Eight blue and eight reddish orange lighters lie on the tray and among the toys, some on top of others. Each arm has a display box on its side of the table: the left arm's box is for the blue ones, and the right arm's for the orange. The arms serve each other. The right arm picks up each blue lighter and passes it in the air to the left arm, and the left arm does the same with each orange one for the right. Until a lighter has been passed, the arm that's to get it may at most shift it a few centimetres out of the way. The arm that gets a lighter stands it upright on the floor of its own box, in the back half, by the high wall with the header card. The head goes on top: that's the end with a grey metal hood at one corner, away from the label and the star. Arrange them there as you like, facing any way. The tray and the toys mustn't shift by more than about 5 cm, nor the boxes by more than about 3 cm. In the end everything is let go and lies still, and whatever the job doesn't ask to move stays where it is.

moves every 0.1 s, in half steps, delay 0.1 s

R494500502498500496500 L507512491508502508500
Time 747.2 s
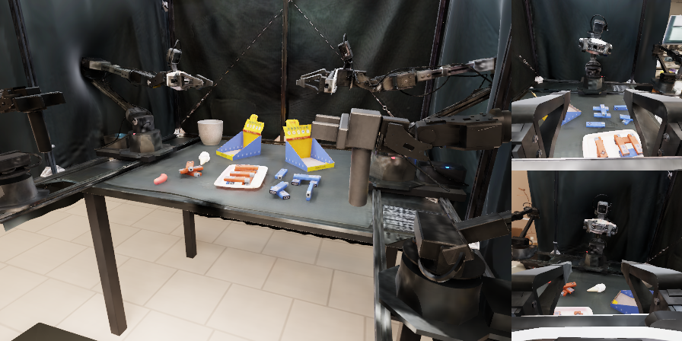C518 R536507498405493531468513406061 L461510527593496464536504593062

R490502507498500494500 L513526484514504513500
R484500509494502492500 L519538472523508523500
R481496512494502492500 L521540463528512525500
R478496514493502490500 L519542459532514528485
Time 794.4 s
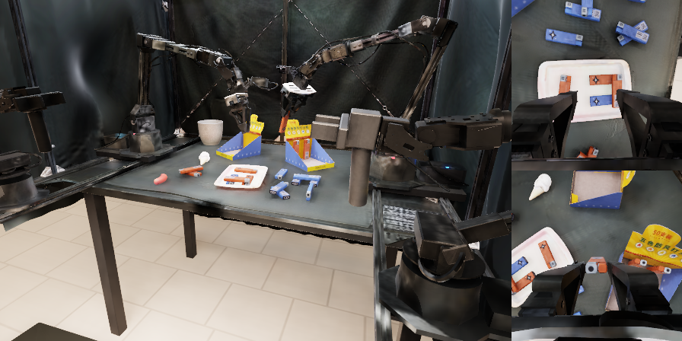C518 R532541527460585535426493433024 L495551489529594483519512597045

R558548518488524481490 L480542459511496526500
R561550515485528480490 L476546456512494528500
R558546512488524483490 L474542461512496523500
R548556521489522485490 L473540462511496521500
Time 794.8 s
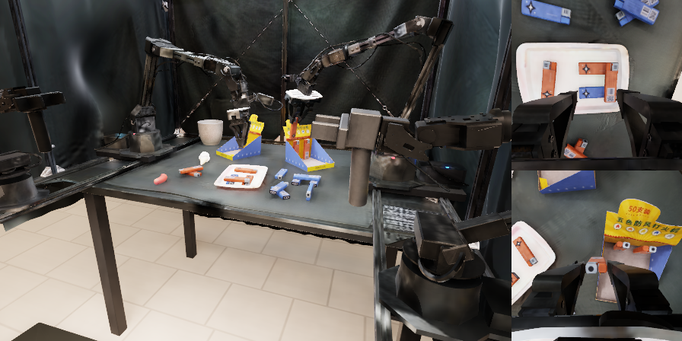C518 R540547530473590534416495445024 L491560483514599490515507599045

R538562527492520486490 L472540466513494520500
R533564527492516486490 L474538470512496519500
R527552521493512490490 L478526475510498513500
R518544516495508493490 L487520484506498508500
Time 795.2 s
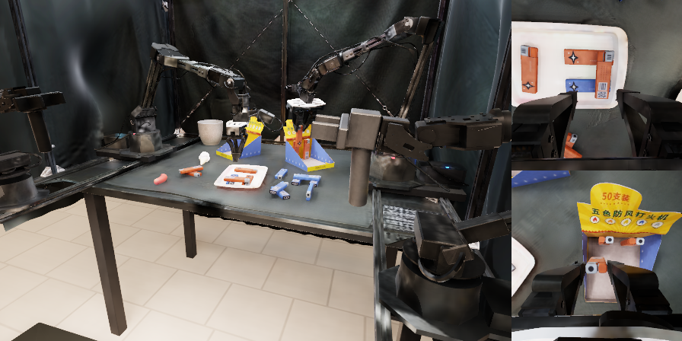C518 R544555535481593532412498453024 L488568478503600497513502599045

R510538513498504496490 L492518491
R507534510 L494516496
R508530508 L495510493
R509526507 L491510495501498502500
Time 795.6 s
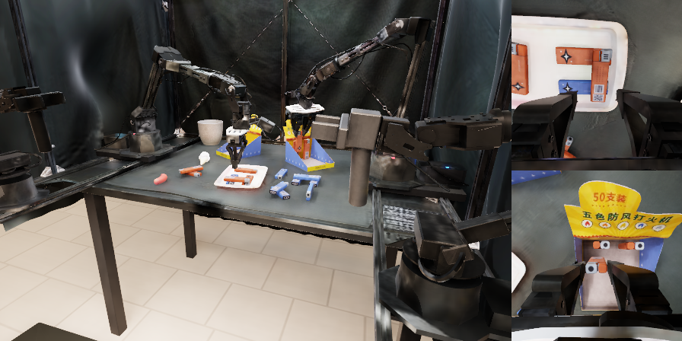C518 R544560538482593532411499455024 L488572477501600499512501599045

R509524505 L488512498
R509524505497502497490 L488512498
R509524505 L488512498
R509520505 L487510499
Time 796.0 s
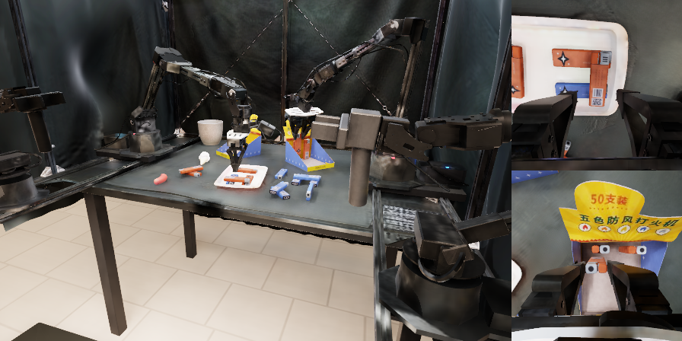C518 R544564539483593531410499456024 L488575476501600499512501599045

R508512503 L487504499
R508508499 L487500501
R508504499 L489498500
R508506499 L489498500
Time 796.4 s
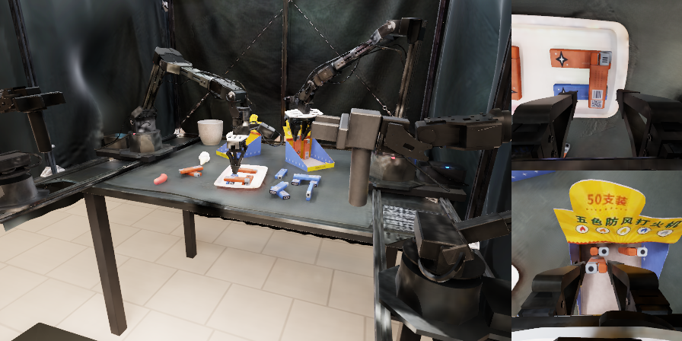C518 R543565540483594531410499456024 L487576476501600499512501599045

R508504499 L491496500
R507506497 L494496501
R507506495 L497494499
R504502498 L500492500
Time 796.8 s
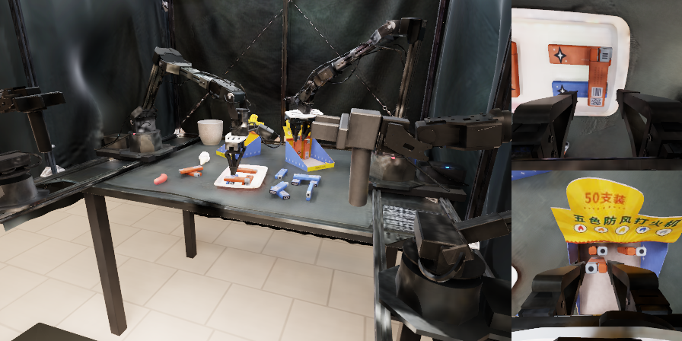C518 R544565539484594531410499456024 L486577476500600500511500599045

L502490499
L502492499
L501492497
L501492497
L502494499
hold
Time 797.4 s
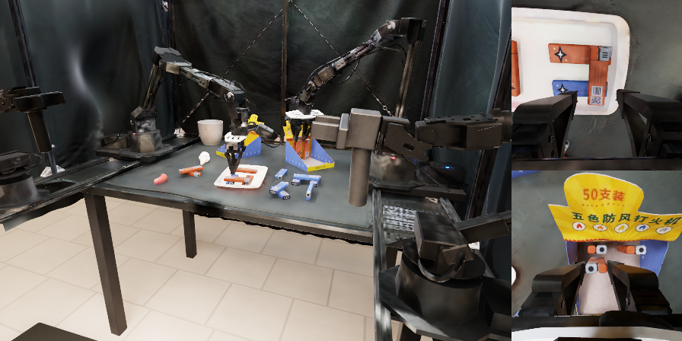C518 R544565539484594531410499456024 L486576476500600500511500599045

hold
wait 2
R499510503 L501510502501498502500
R498520505 L501518502501496502500
R498526505 L503524501501494502500
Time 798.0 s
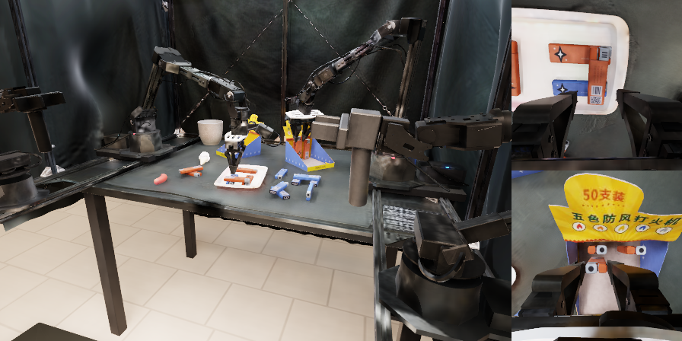C518 R544566540484594531410499456024 L486576476500600500511500599045

R500520504 L502526504
R499516503 L500532504
R500514504 L496538506
R498514505 L496540506
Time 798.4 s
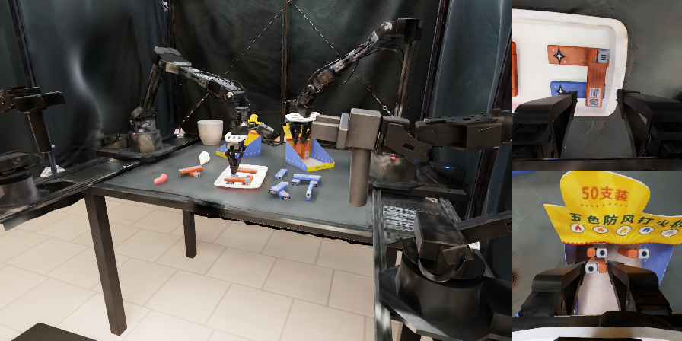C518 R544568540483594531411499455024 L487577475501600499509501600045

R498514505 L496542506
R498512505 L496540506
R498508505 L496536506
R499504503 L496530506
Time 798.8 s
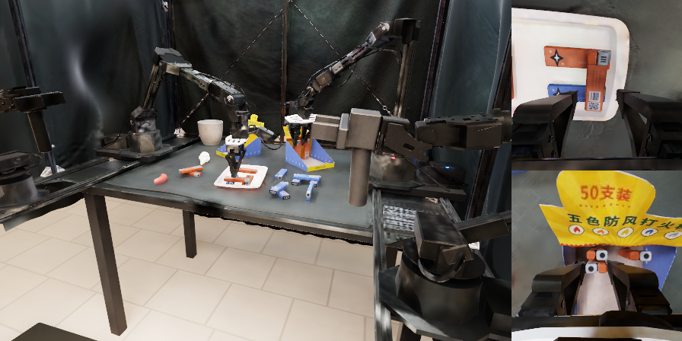C518 R544570541484594531411499455024 L487579475501600499509501600045

R499504503 L496528506
R498504501 L496526506
R498502501 L496526506
R498504501 L496518506
